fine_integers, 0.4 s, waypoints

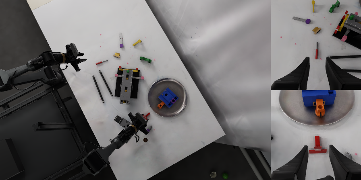R 381 -211 69, 68 17 -71, 23 -97 -1, 37. L 230 275 206, 67 -5 -74, -8 -100 0, 29. Camera 310 -223 1442, 8 14 -99, 88 -48 0
38123,-21077,6862,-27990,-3275,-11501,3742,23036,27546,20586,29077,-1153,11162,2876

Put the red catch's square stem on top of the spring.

38479,-20947,5771,-27984,-3248,-11508,3810,23040,27552,20582,29076,-1131,11160,2918
